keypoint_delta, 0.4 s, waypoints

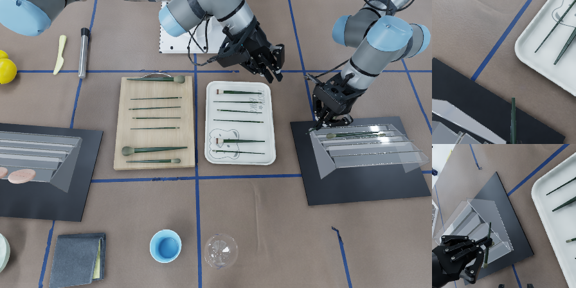R 196 610 477, 62 72 -30, -65 69 31, 27. L 346 709 385, -16 96 -23, -60 9 79, 7. Camera 808, 5 91 41, 100 -6 0

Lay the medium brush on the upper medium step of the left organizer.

R500500500503497499497503501 L603517528558473408533455418
